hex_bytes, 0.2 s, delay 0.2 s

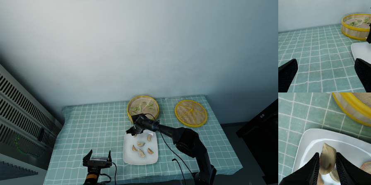R -51 874 391, -22 96 15, 93 16 32, 28. L -245 801 237, 1 34 94, 100 9 -4, 99. Camera 953, -2 75 66, 100 3 0

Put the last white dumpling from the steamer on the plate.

7D781788D8097FA7F7CAE800800800800800800000
